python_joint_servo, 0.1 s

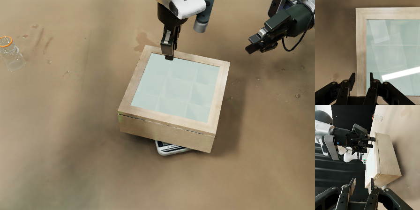R joints -7 49 12 -92 57 84 -60, 511 -246 164, -50 85 -14, 18 -5 -98, 40. L joints -32 53 -25 -64 22 114 48, 522 -41 128, 0 0 -100, -97 26 0, 39. Camera -125 -1 778, 59 -1 -81, 0 -100 1
right.servo_j([-0.121, 0.852, 0.215, -1.610, 0.996, 1.465, -1.040])
right.gripper.move(0.040)
left.servo_j([-0.563, 0.933, -0.442, -1.125, 0.390, 1.986, 0.842])
left.gripper.move(0.039)

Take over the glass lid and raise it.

right.servo_j([-0.121, 0.850, 0.218, -1.615, 0.997, 1.469, -1.041])
left.servo_j([-0.565, 0.939, -0.441, -1.115, 0.391, 1.983, 0.844])
left.gripper.move(0.000)
